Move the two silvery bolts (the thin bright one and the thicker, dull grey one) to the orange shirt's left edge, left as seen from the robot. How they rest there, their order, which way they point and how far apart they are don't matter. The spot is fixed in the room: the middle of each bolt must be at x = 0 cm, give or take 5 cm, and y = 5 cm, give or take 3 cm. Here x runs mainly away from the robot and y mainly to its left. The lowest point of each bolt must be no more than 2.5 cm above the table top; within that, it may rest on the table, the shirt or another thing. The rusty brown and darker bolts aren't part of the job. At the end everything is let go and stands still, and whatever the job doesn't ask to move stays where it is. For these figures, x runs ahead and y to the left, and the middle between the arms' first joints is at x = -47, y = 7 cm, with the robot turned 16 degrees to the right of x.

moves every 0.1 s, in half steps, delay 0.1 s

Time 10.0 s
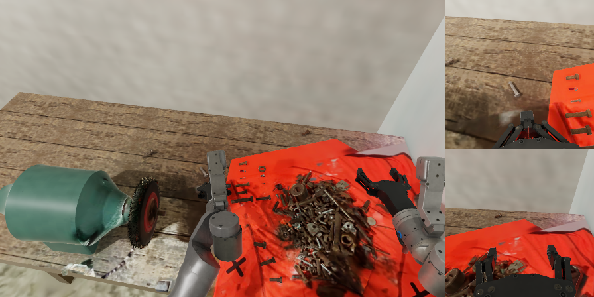C548 R594637351502525597600499498072e585665220 L495666362489550586599503511000e458666251

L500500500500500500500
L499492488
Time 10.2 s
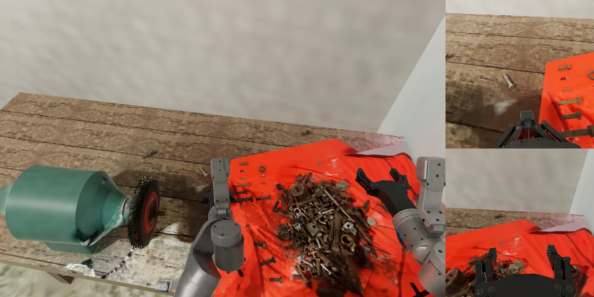C548 R594637351502525597600499498072e585665220 L496666361490550586599503510000e457666249

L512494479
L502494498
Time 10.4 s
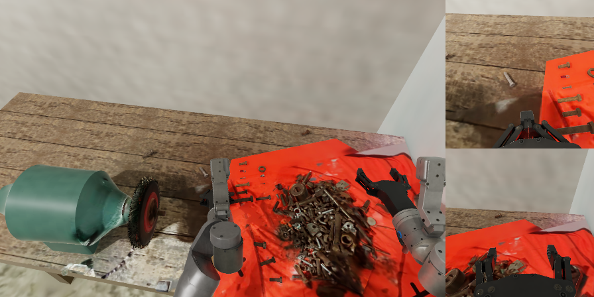C548 R594637351502525597600499498072e585665220 L496666359491551586600503508000e457667248

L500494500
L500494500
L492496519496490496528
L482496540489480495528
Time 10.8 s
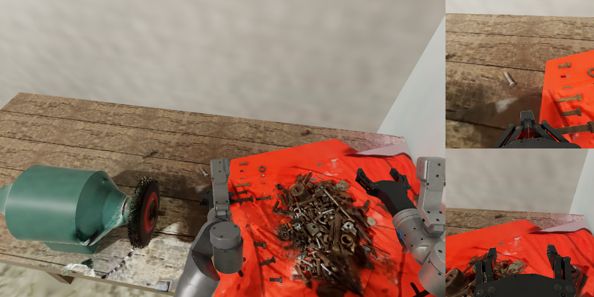C548 R594637351502525597600499498072e585665220 L496667359490551585599503510003e459666249

L474496559487474491522
L473498565485472492505
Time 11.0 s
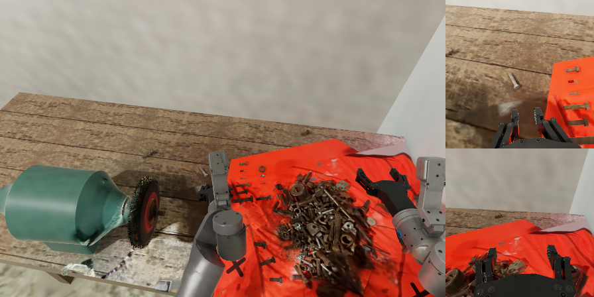C548 R594637351502525597600499498072e585665220 L494667363485556582599502517025e464665253

L471504566485470492500
L473506565485472492500
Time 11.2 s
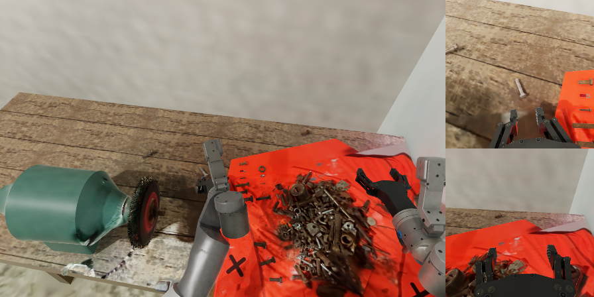C548 R594637351502525597600499498072e585665220 L491668369478561576596501527027e470661258

L474516559491484495500
L478520555498494498500
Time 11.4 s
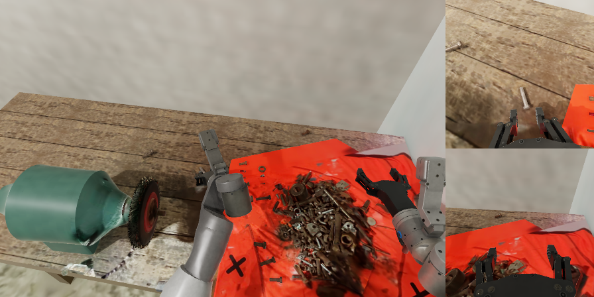C548 R594637351502525597600499498072e585665220 L489670376474565571594500535027e474657264

L480526538
L485524524
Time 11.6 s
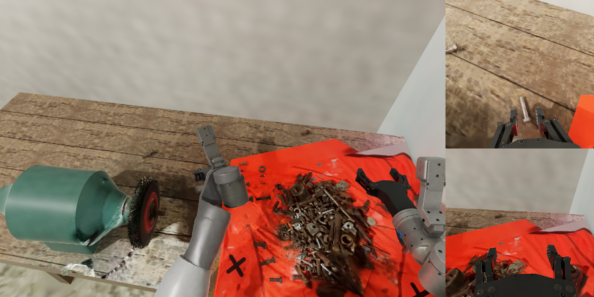C548 R594637351502525597600499498072e585665220 L487673380473566570593500536027e473655267

L493518513
L497514506
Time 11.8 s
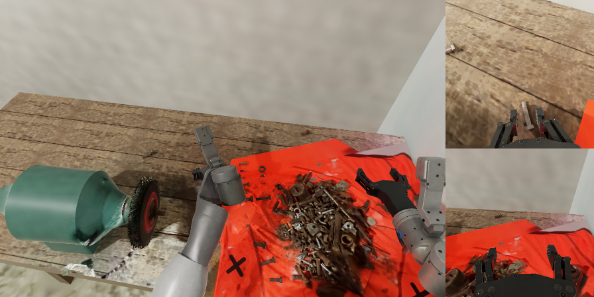C548 R594637351502525597600499498072e585665220 L486676382473566570593500536027e472655268

L500508504e483500506
L498506502e481500506
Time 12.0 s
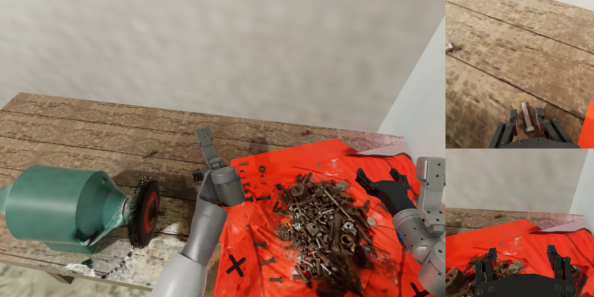C548 R594637351502525597600499498072e585665220 L486677383473566570593500536027e471655268

L496498502
L498494502
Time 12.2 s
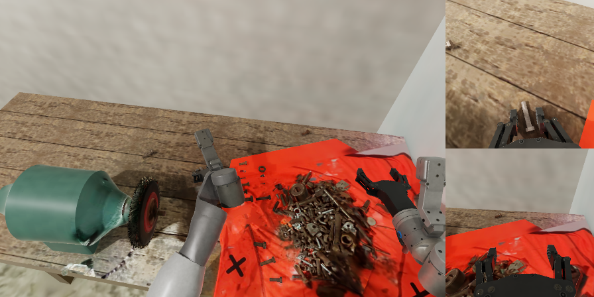C548 R594637351502525597600499498072e585665220 L486678383473566570593500536027e469655269

L500494502
L500494502
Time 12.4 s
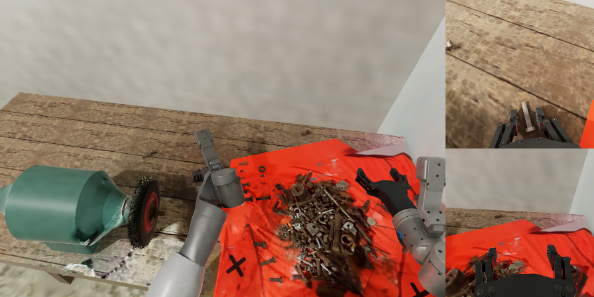C548 R594637351502525597600499498072e585665220 L486678383473566570593500536027e469655269

L500496502
hold
hold
L500496502
L500496502
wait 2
L500500500502500500492
L500504500502500500492
L500506500500500500485
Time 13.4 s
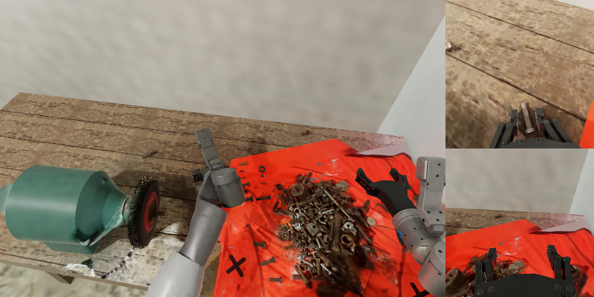C548 R594637351502525597600499498072e585665220 L486678383473565571593500536025e469654269

L500506500500500500487
L500504500500500500489
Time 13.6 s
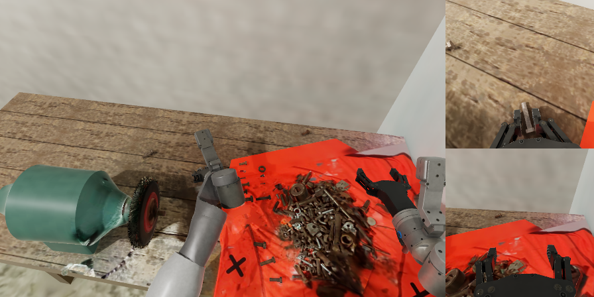C548 R594637351502525597600499498072e585665220 L486678383473565571593500536014e469655269

L500502500500500500492
L500502500500500500494
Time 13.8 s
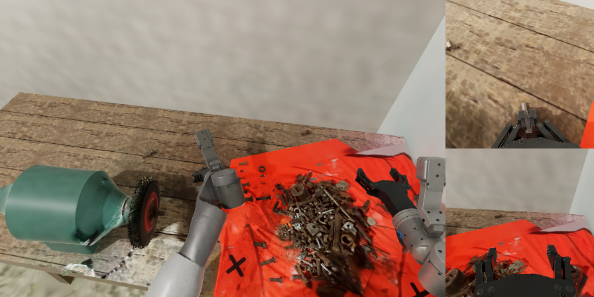C548 R594637351502525597600499498072e585665220 L486679383473565571593500536006e469655269

L500502500500500500495
L500502498500500500495
L503484492
L506464485
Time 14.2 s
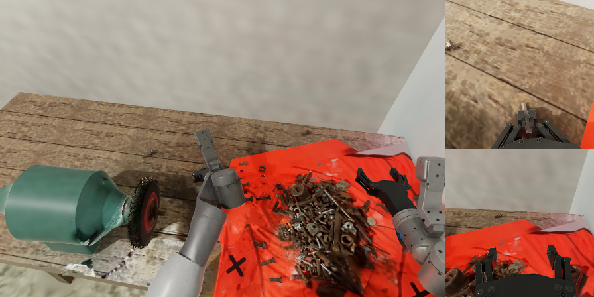C548 R594637351502525597600499498072e585665220 L485678383472565571593500537006e469655269

L523462455500516498495
L534472428500532498495
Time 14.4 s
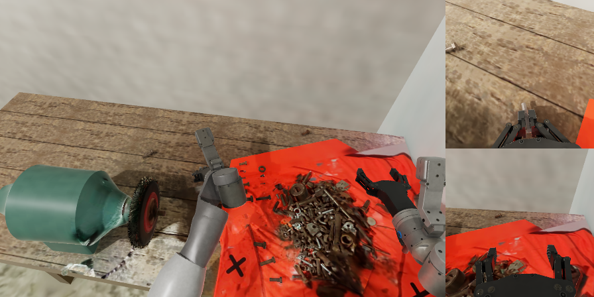C548 R594637351502525597600499498072e585665220 L487675380474565571594500534006e469656267

L534490408500540500495
L537494403502542500495
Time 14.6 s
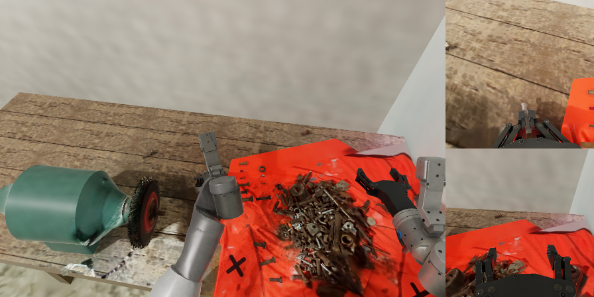C548 R594637351502525597600499498072e585665220 L491672373483566573598500522006e466660262

L541498401502544500495
L541500401500544500495
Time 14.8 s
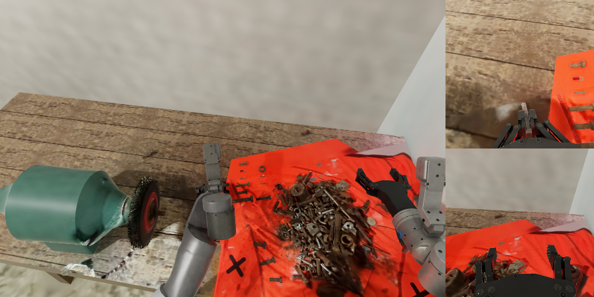C548 R594637351502525597600499498072e585665220 L495672363495565575600500507006e461664255

L538504405500540500495e420514453
L536504409500538500495e413504461
